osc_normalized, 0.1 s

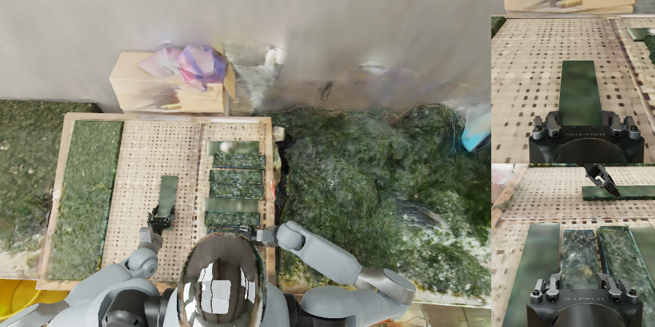R 349 25 61, 20 75 -63, 95 0 30, 51. L 462 311 91, 92 -2 -38, -1 -100 3, 63. Camera -104 -26 1269, 57 0 -82, 4 -100 2

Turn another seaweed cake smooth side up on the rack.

[-0.003, 0.003, 0.065, 0.004, 0.004, -0.003, 0.30, -0.013, -0.011, 0.063, -0.004, -0.002, -0.002, -0.25]
